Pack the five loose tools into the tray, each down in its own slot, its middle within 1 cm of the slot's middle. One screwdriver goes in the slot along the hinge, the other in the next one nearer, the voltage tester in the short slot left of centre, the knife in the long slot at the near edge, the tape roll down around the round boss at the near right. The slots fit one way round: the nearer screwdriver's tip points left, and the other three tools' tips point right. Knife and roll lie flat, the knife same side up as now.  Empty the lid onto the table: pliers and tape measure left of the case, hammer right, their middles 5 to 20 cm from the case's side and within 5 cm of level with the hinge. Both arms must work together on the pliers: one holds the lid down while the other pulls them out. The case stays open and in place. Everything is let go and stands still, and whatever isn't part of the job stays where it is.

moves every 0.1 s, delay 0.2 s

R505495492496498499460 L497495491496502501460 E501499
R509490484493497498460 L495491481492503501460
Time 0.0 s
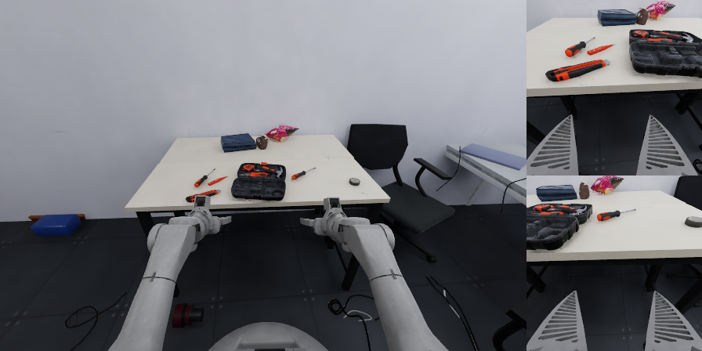C532 R557658414496562578600502504119e553602266 L452655414501561579600500498118e439602265 E500533

R512484482492496498460 L494486478491504502460
R511484482491496498460 L494485478491504502460
R512483482491496498460 L493485478492504502463
R512482483492496498480 L493486479495505502486
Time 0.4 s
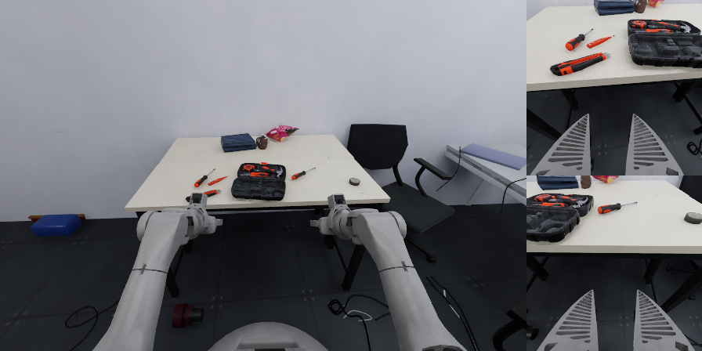C532 R561656408494570571600500508055e558602268 L450653406503569572600501494056e435601266 E500533

R507488491496497499500 L496491488495503501500
R510490489494498498500 L496492486492502501500
R512488484491497497500e581478521 L497490479489503501500e417448525
R523484476488496495500e593467525 L484486473485503505500e409433533
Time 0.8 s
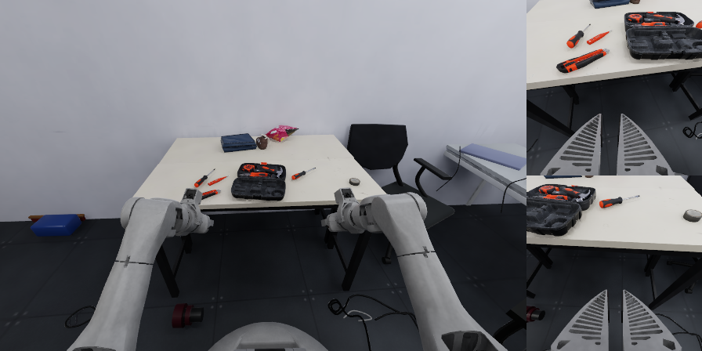C532 R563651402491575565599501513022e567600272 L449648400506573568599501489028e428598268 E500533

R530481470486496494500e592459527 L479482466483503506500e414425537
R535478466484496494500e587453527 L471478458481504507500e419420536
R539475463484496493500e580448527 L465475452479504508500e427418534
R542473463483496493500e572445525 L460473448478504508500e426401532
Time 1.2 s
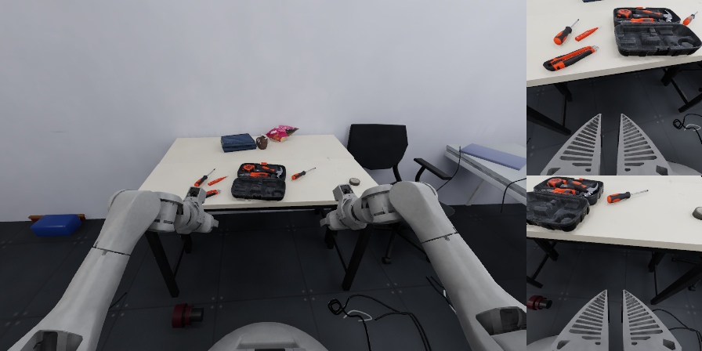C532 R561648398488580559598501518022e585595277 L453647397511577563599500484028e414590272 E500533

R543473465484496493500e563444523 L457472446478504508500e429389530
R542472471486497494500e553445520 L452471447478503509500e438385526
R539473478489498494500e542449516 L446472449479501509500e450389521
R532475487492498495500 L445471456482499508500e464400515
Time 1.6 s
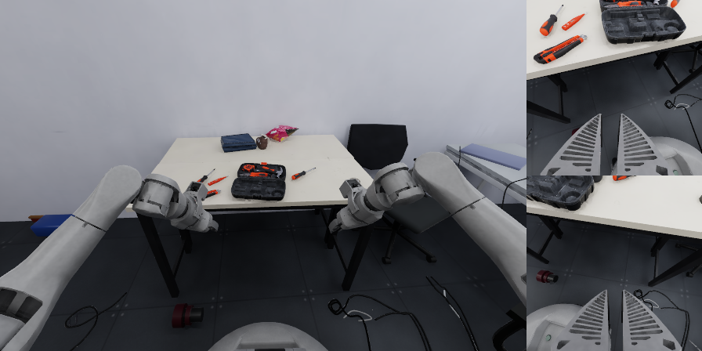C532 R567643385488590542597501526022e604581285 L455643386514586550597499474028e399571280 E500533

R522478488493497497500 L450469469486498507500e477418510
R514484496497499498500 L465472499497498505500
R512484498497499498500 L486480503499500503500
R508489490495498499500e512472506 L494490489495502502500
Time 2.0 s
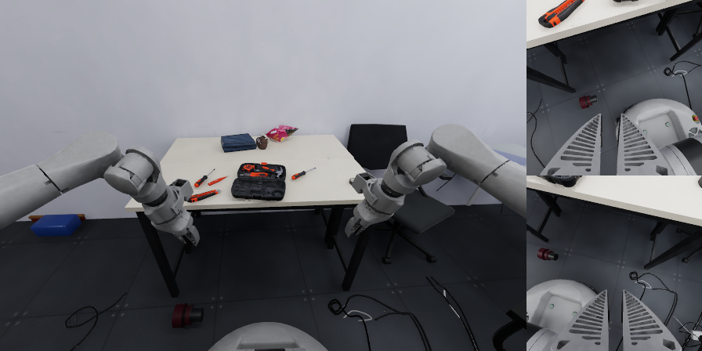C532 R577636377492595529595499530022e616565290 L443636369508595529596500472028e388541286 E500533

R510484494496498499500 L493487492496502501500
R507486501 L493488500
R505489500499500500500 L495493497498501501500e499483503
R504494494497499500500 L497496493497501501500e500481505
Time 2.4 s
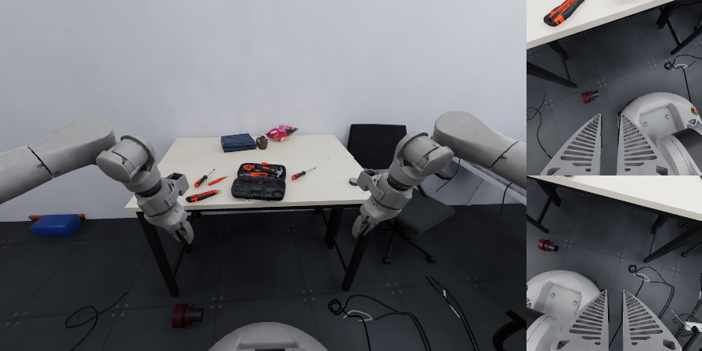C532 R580633374493597523594499533022e620556292 L440632366507597524595500470028e387534288 E500533

R504493495 L497487501499500500500
R504490501499499499500 L498490500
R502494497 L497495497499501501500
R502491500 L498498495498501501500e501487503
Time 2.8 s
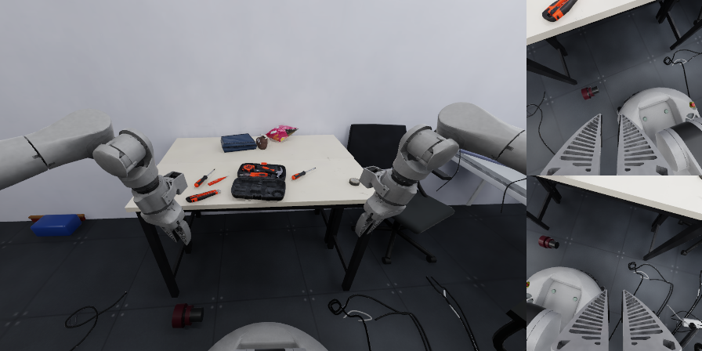C532 R582631371494598519594499534022e621551292 L439630363507598520595500469028e387529289 E500533

R502495498499499500500 L499497496e501484504
R501497496497499500500e503486503 L498489504500500500500
R503493502 L498492503
R503492506 L499497501
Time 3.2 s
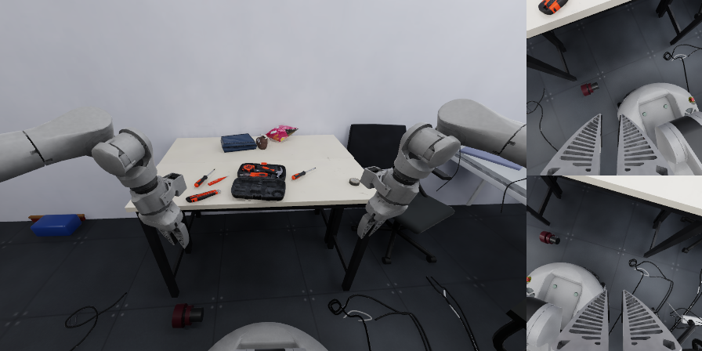C532 R582631369494598516594500535022e622548293 L439630361506598517595500468028e387525289 E500533

R501498502
hold
hold
B505501500
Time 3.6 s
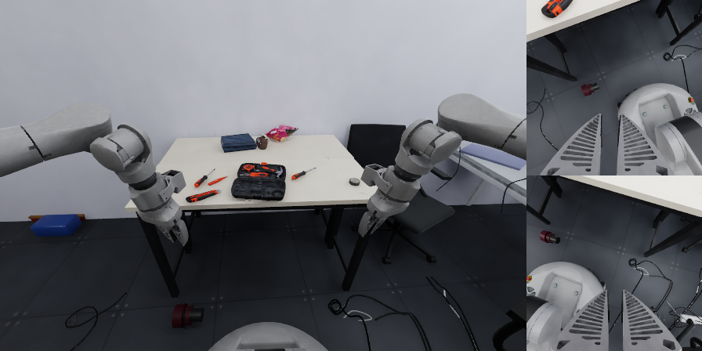C532 R583629370494598516594500535022e622545294 L438629361506598516595500467028e387524290 E500533

B509503499
B514505499
B518506499
B520508498
B521508498
B521509498
B521509498
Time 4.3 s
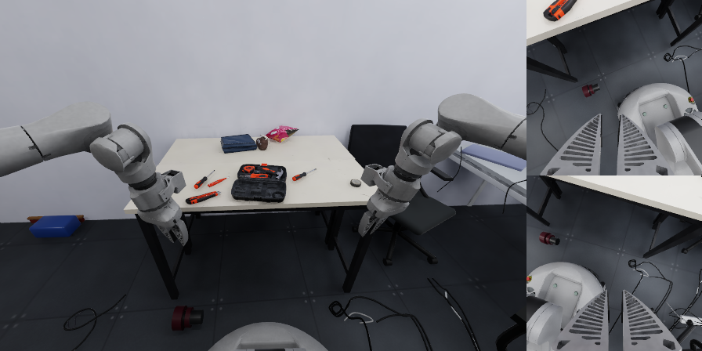C534 R580631368494598516594500535022e620547292 L436630359506598516595500468028e385526288 E500533

B521509498
B521509498
B522508498
B522508497
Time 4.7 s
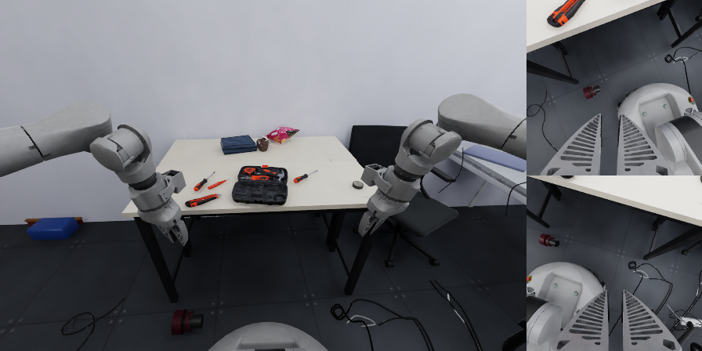C532 R581628370494598516593500536022e621544295 L437628360506598516595500468028e387523288 E500533

B522508497
B521509498
B521509498
B521509498
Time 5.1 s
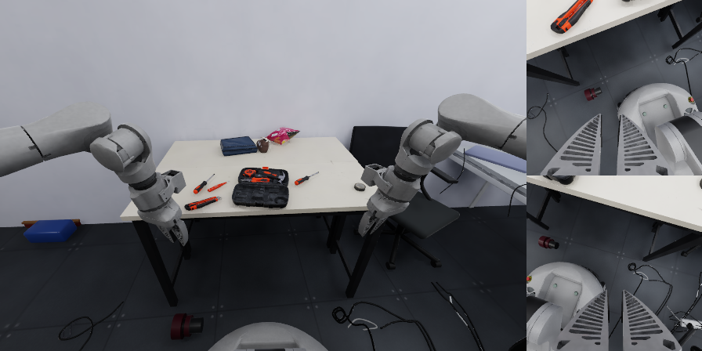C533 R584626373494598516594500535022e623543297 L439626364506598516595500467028e388522293 E500533

B521509498
B521509498
B521509498
B521509497
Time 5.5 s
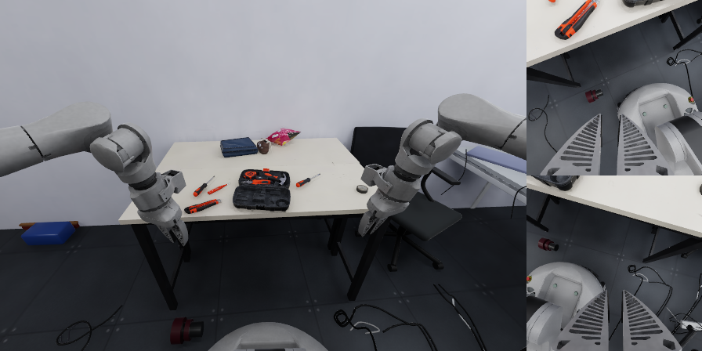C532 R584633367494598516594500535022e623550290 L439633358506598516595500467028e388528286 E500533

B522509497
B522509498
B522508498
B521508498
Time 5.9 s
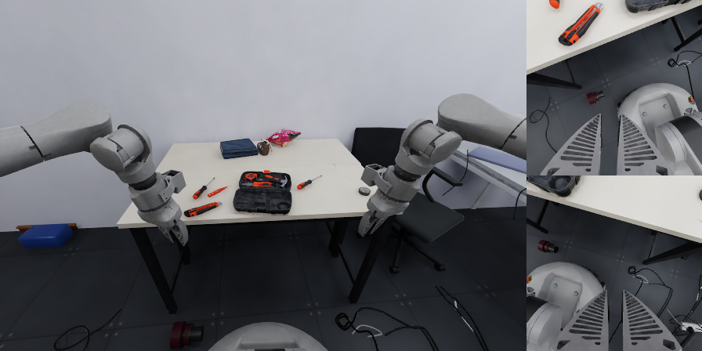C532 R579625374494598516594500535022e619542298 L435625365506598516595500468028e384521294 E500533

B521508498
B521509498
B521509497
B521509497
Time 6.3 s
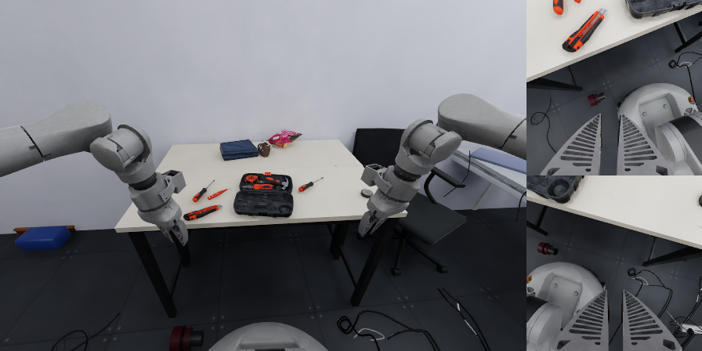C532 R579632368494598516594500535022e618549291 L434632359506598516595500467028e384527287 E500533

B521509498
B521509498
B521509498
B522509498
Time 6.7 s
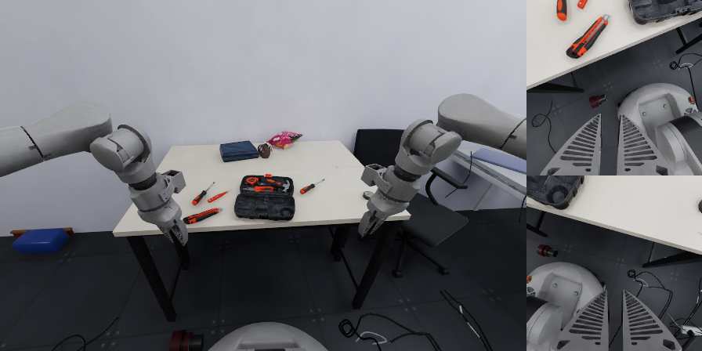C532 R581629369494598516593500536022e622546294 L437629359506598516595500468028e387525287 E500533

B522509498
B522509498
B522509497
B521509497
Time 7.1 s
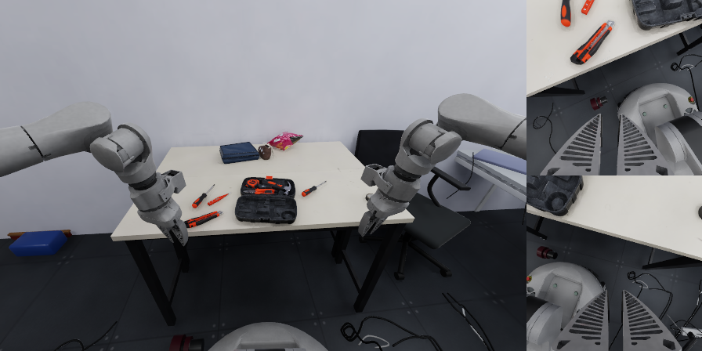C533 R580630369494598516593500536022e620546293 L436629360506598516595500468028e385525288 E500533

B521509497
B521508498
B521508498
B521508498
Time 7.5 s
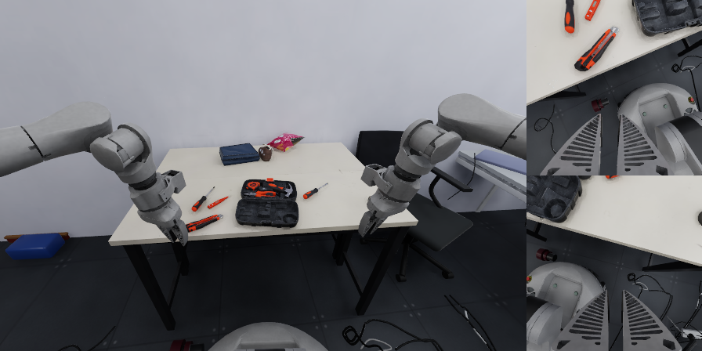C532 R582629371494598516593500536022e622546295 L438629361506598516595500468028e387524289 E500533

B521509498
B521509498
B521509498
B521509498
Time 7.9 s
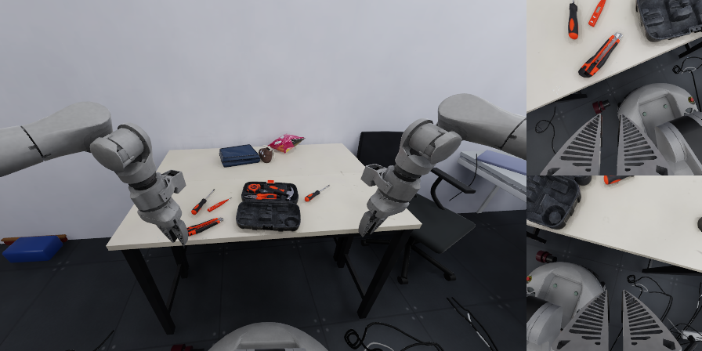C532 R578628374493598516593500537022e619545299 L434628362506598516595500469028e385524290 E500533

B521509498
B521509497
B522509497
B522509497
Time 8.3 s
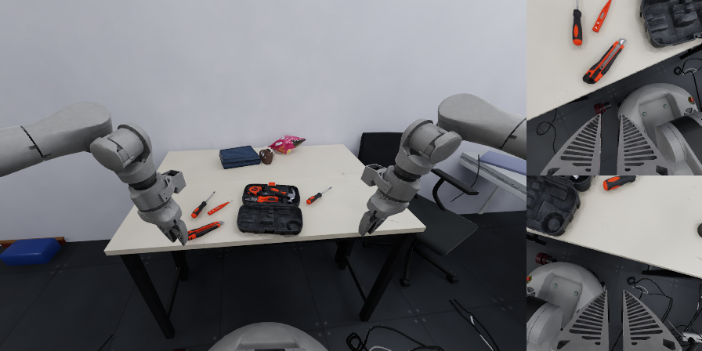C532 R583629373494598516594500535022e622546297 L438629365506598516594500467028e387524294 E500533

B522509498
B521509498
B521509498
B521509498
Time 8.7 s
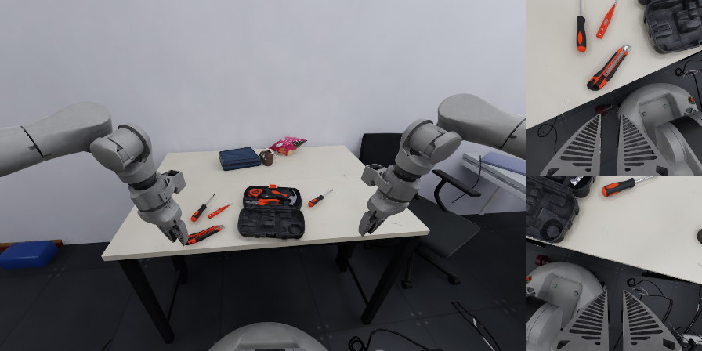C533 R582631369494598516594500535022e621548292 L438631361506598516594500467028e387526290 E500533

B521509498
B521508498
B521508498
B521508497
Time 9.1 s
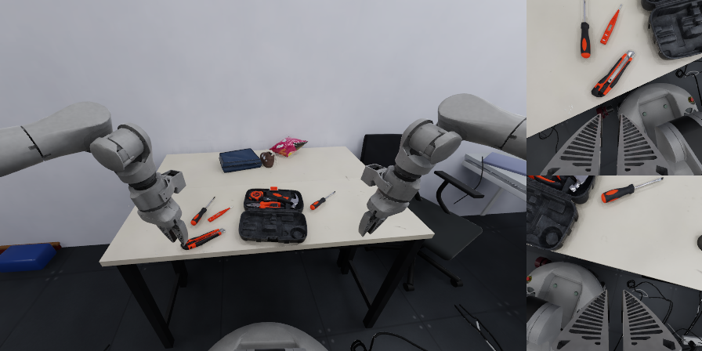C532 R582630369494598516594500535022e622547293 L438630360506598516595500468028e387525288 E500533

B521509497
B521509497
B521509498
B522509498
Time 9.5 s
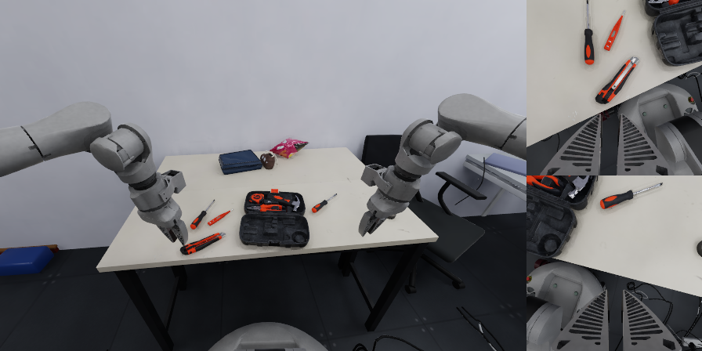C532 R581631369494598516594500534022e620547293 L437630362506598516594500466028e385526291 E500533

B522509498
B522509498
B521509498
B521509498
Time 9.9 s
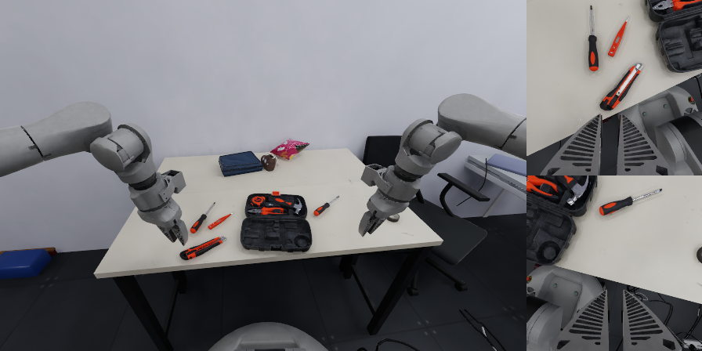C532 R583630369494598516593500535022e623546293 L438629360506598516595500468028e388525288 E500533

B521509498
B521509498
B521509498
B521509497
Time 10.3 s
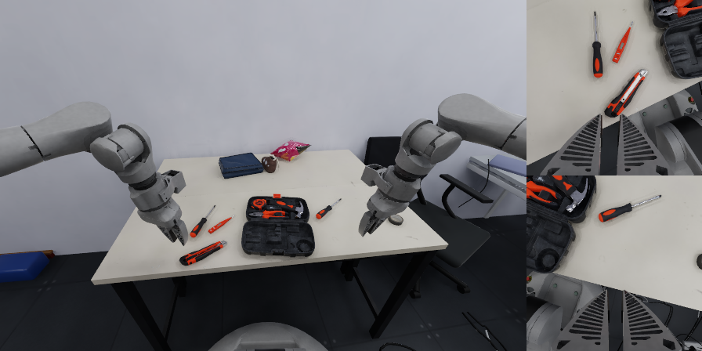C532 R583628368494598516593500535022e623545292 L438628358506598516595500468028e388524287 E500533

B521509497
B521509498
B517507498
B512505499
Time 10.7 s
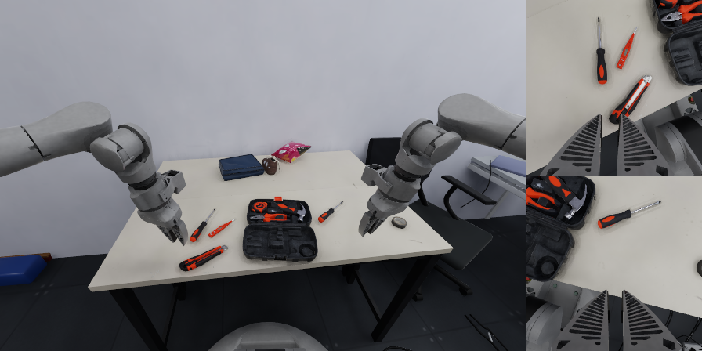C533 R581631368494598516593500536022e622547292 L437630357506598516595500469028e387526285 E500533

B507504499
B504503499
hold
hold
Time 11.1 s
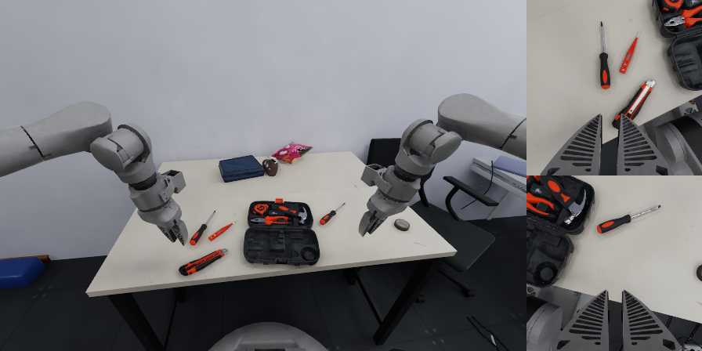C533 R581631369494598516593500536022e621548294 L437631360506598516595500468028e386526288 E500533

hold
B507501501
B511499503
B516498504
B519496504
B521494505
B522493505
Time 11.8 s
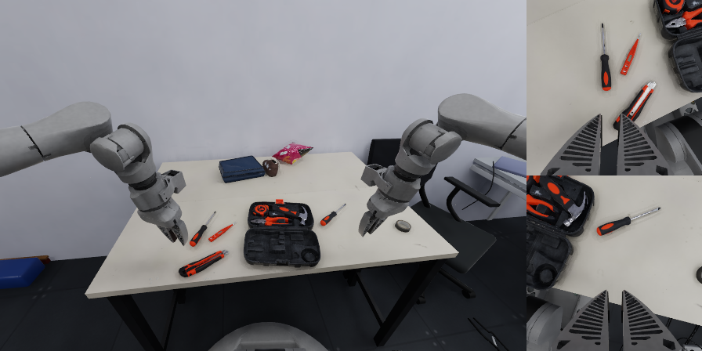C533 R581629369494598516593500536022e622545294 L437628359506598516595500468028e387524287 E500533

B522492505
B522492505
B522492505
B521492505
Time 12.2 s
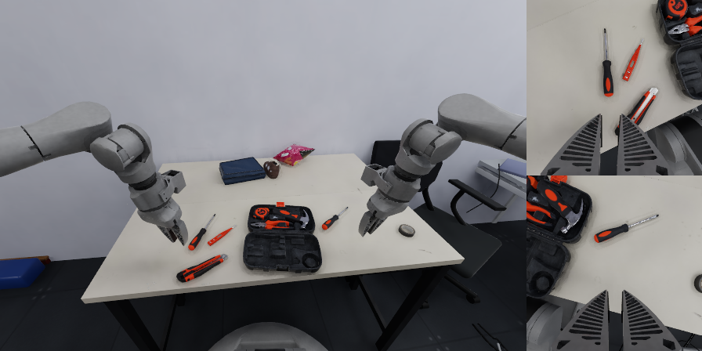C533 R579627368494598516594500535022e618544292 L434627360506598516594500467028e383522289 E500533

B521491505
B521491505
B521491506
B522491505
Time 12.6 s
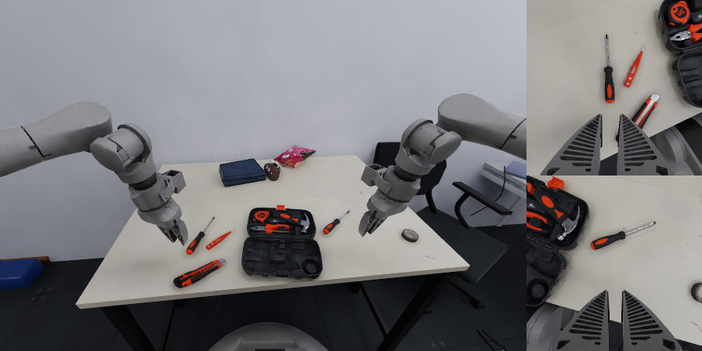C532 R584632373494598516593500536022e624548297 L440632362506598516595500468028e390527291 E500533

B522492505
B522492505
B522492505
B522492505
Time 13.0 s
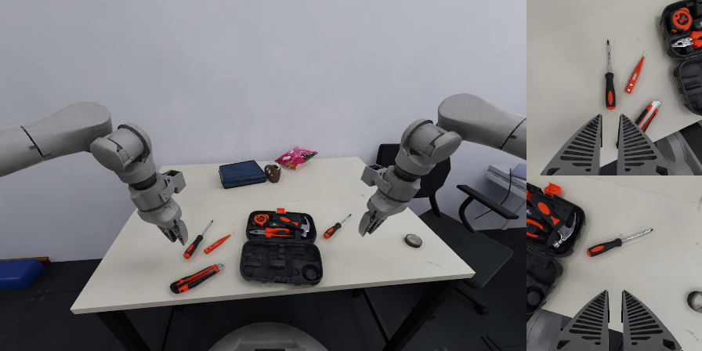C532 R581627373494598516593500536022e621543297 L437627363506598516595500468028e386522292 E500533

B521491505
B521491506
B521491506
B521491505
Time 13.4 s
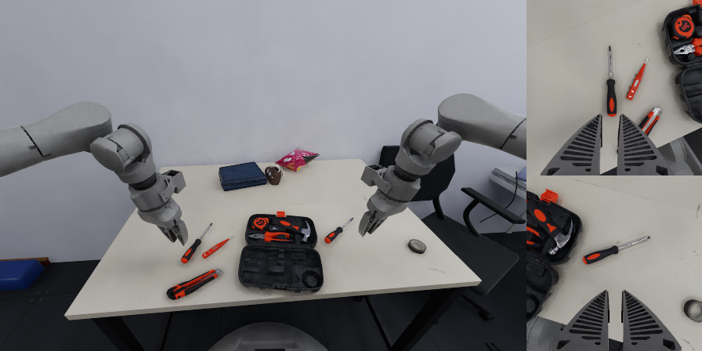C532 R583629370494598516593500536022e624545294 L439629360506598516595500468028e389524288 E500533

B522492505
B522492505
B522492505
B522491505
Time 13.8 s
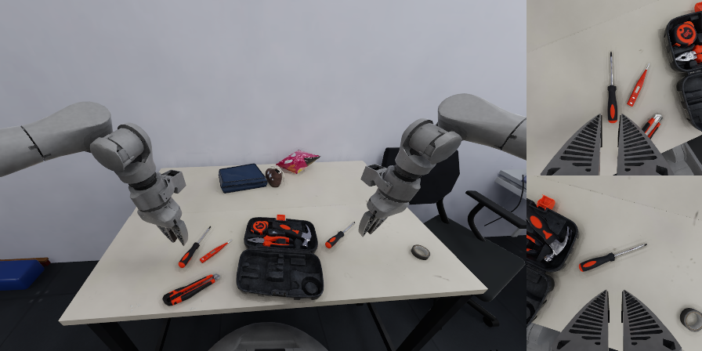C532 R580629372494598516593500536022e620545296 L435628361506598516595500469028e385524289 E500533

B521491505
B517493504
B512494503
B507496501
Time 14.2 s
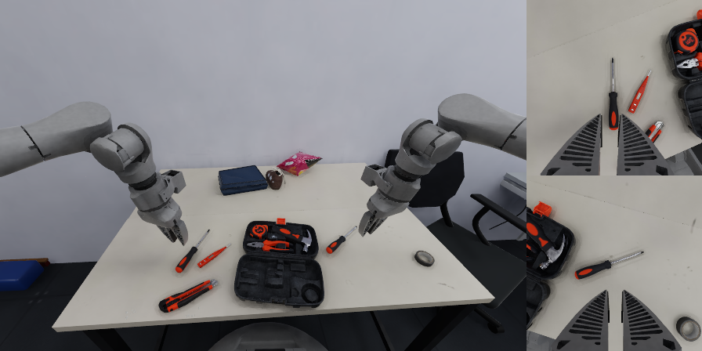C533 R583632370494598516593500536022e623548294 L439631361506598516595500468028e388527289 E500533

B504497501
hold
hold
hold
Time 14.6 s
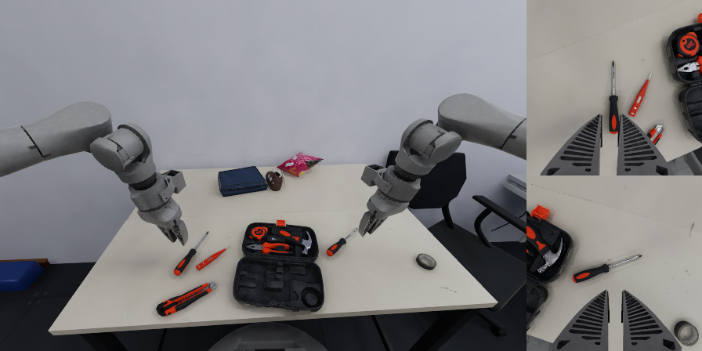C532 R582630370494598516594500535022e622546293 L438630360506598516595500468028e387526289 E500533

R515502498499497499500 L503510505
R530505496499495499500 L506520510
R532496502500495499500 L509523510500499500500
R532496501500495499500 L508524506e507502511
R533497501500494500500 L506527503e505500509
R531499498499495500500 L504519508
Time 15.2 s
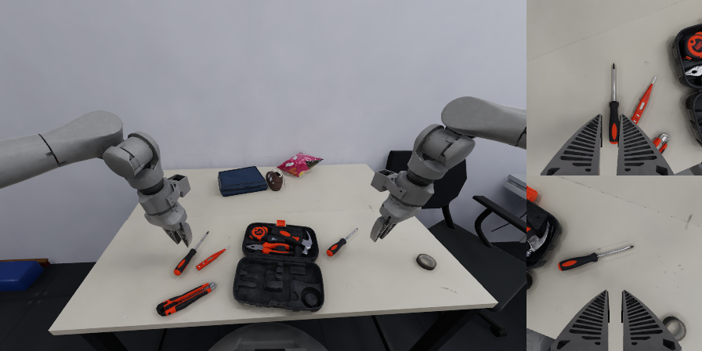C532 R593634367495599513591499541022e625540291 L439637363505599516595501468028e389528292 E500533

R530503493497495499500 L503510505
R533504494498495499500 L502505500
R529503497499495500500e506490490 Le501492503
R531502497499495500500e505490491 Le501489503
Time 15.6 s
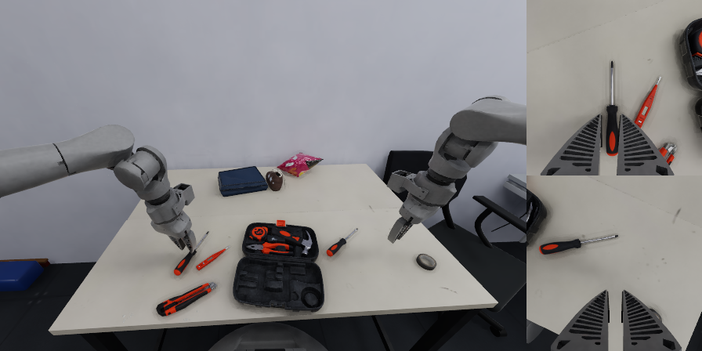C532 R606634366495599511587499548022e627538287 L440644364505598517595501468028e390529294 E500533

R535496505500495499500 L501493507
R532498503500495499500 L500498502
R531502499499495499500 L499502498
R531503498499495499500 L500503497
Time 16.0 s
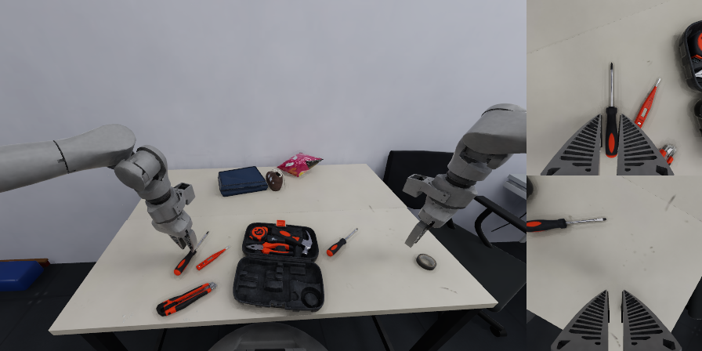C532 R619636364496600508583499555022e629535283 L440644365505598517595500469028e391527295 E500533

R529503498499496500500
R520501499 Le501490502
R514506499499498499500 Le501489503
R511510499 L500494506
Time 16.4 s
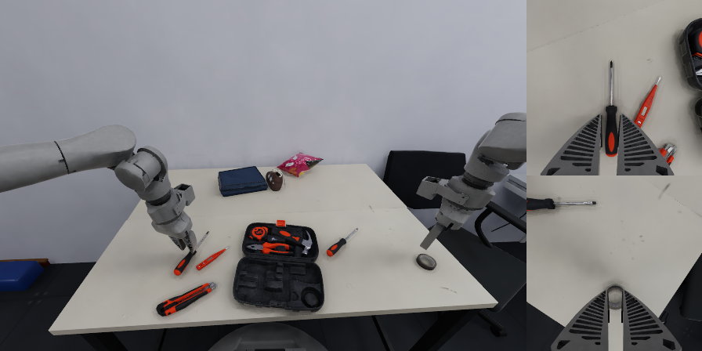C532 R630638364496600506580500561022e630535282 L440645364505599516595500468028e391526295 E500533

R509511498
R508510497 L499503497
R507509498499499500500 L499502497
R506508498 L500501499
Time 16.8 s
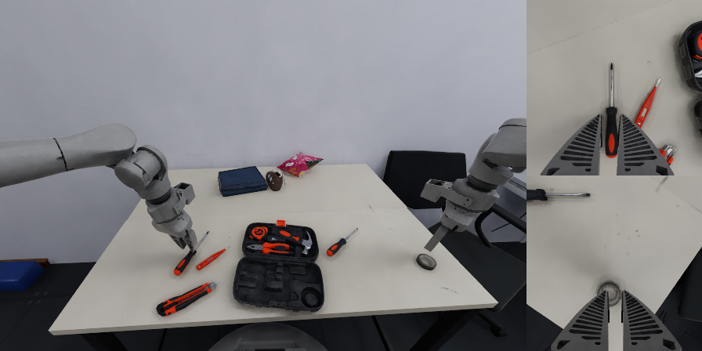C532 R634640364496600505579499562022e630536282 L440644365505598517595500469028e391524295 E500533

R504506498
R504506498 Le502492502
R505506498500499499500 Le502491503
R505506498e500496501 L501495506
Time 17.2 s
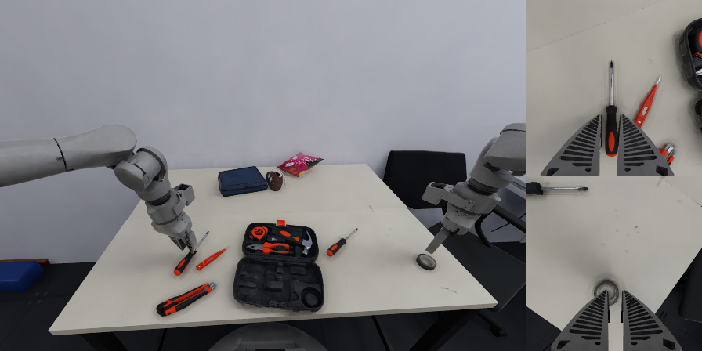C532 R636643363496600505578500562022e629537282 L440645364505599516595500468028e391524296 E500533

R504505498e500495502
R500496507 L499503497
R499497505 L499502498
hold
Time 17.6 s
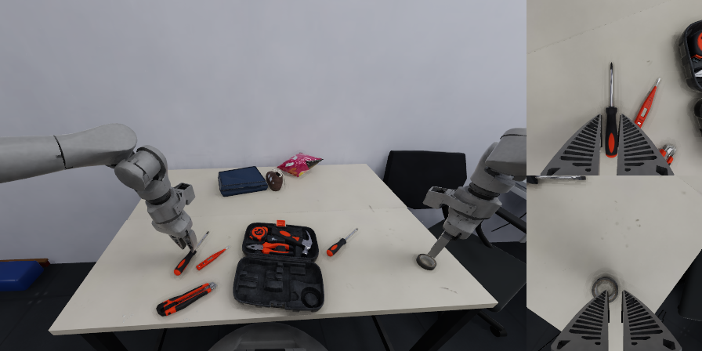C532 R637645362497600504578499563022e629536282 L440644365505598517595500469028e391522296 E500533

hold
hold
hold
L500506500
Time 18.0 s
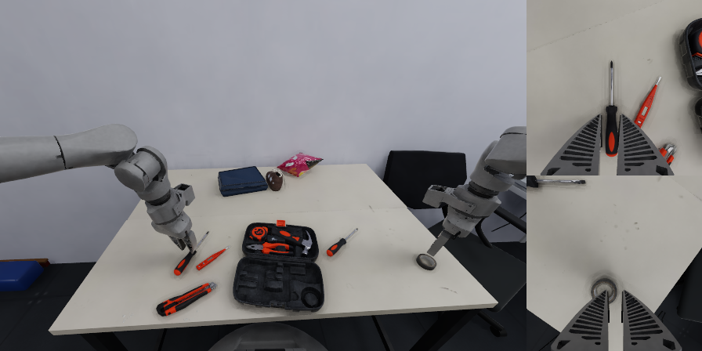C532 R637644363497600505578499563022e629536282 L440644364505598517595500468028e391522296 E500533

L500511500
L500513498
L500508498
L500506498
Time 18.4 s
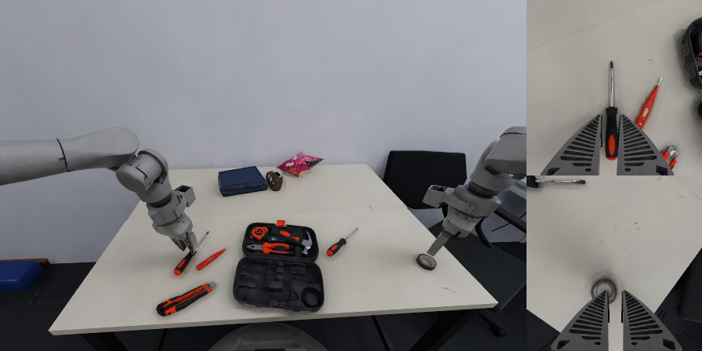C532 R637644363497600505578499563022e629536282 L440646365505598517595501468028e392523297 E500533

L499507499
L499508499
L500507499
L500507499
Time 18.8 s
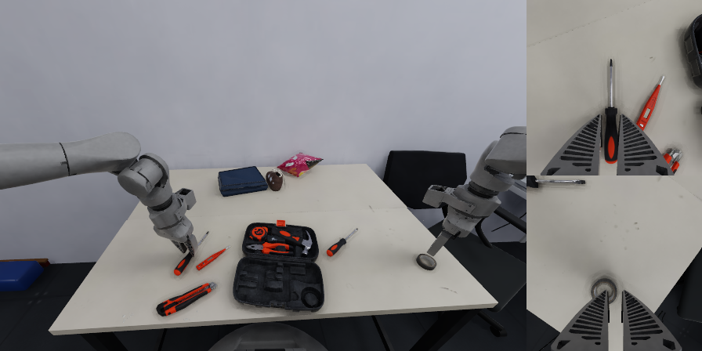C532 R637644363497600505578499563022e629536282 L440649365505598517595500468028e392524297 E500533

L499506499
L499505499
L499504499
L500503499499499500494
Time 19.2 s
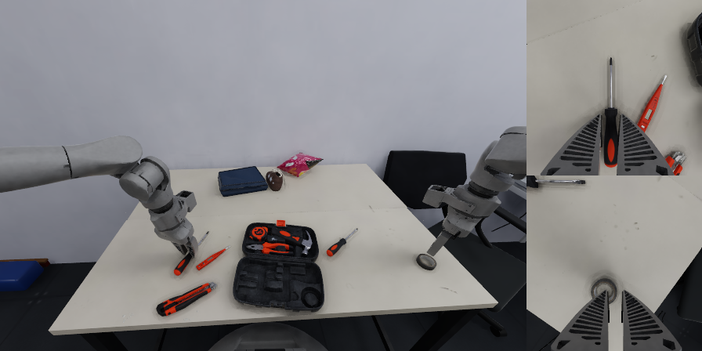C532 R637644363497600505578499563022e629536282 L440650365505598517595500468028e392525297 E500533

L500502499499499500494
L499501499500499500488
L499501499500500500488
L499501498500500500490
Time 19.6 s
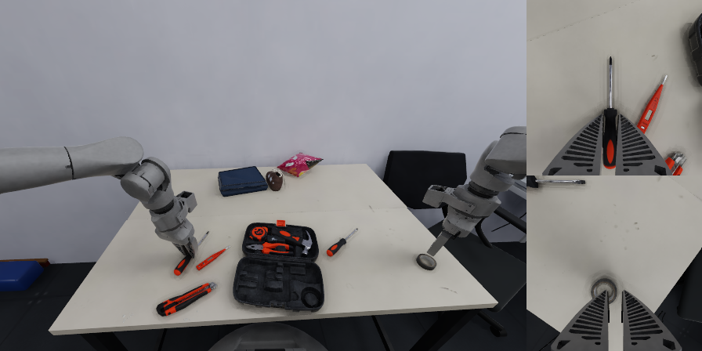C532 R637644363497600505578499563022e629536282 L441651365505598517595500469021e393525298 E500533

L499501499500500500494
L499501499500500500494
L499501499500500500494
L499501499500500500504
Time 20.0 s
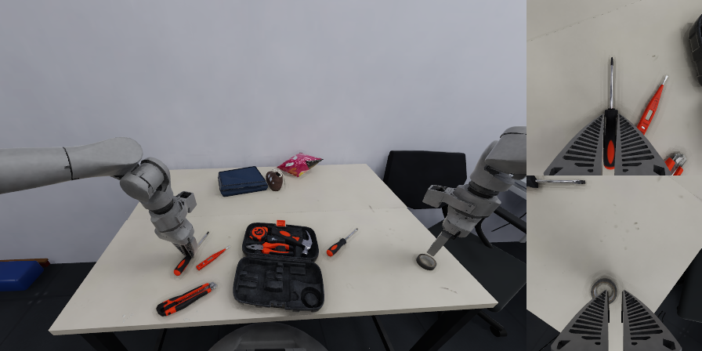C532 R637644363497600505578499563022e629536282 L441651365505598517595500469018e392524297 E500533

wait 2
L500478499
L500456499
L508457503501505500500
L516472502501511500500
L528487497500516500500
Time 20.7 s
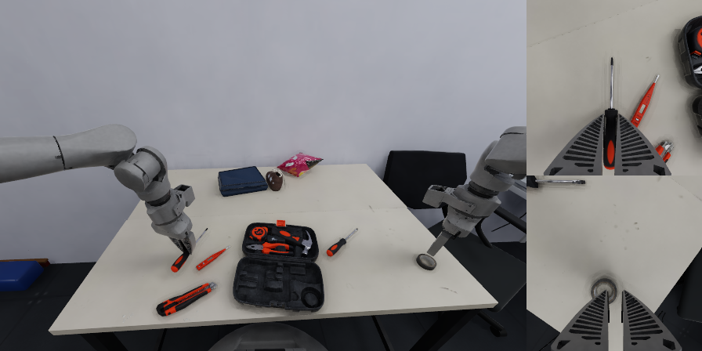C532 R637644363497600505578499563022e629536282 L441642363506599516595500468018e392521296 E500533

L534494495501519500500
L538498493500521500500
L538500491500521500500e515494517
L538500491500521499500e517492517
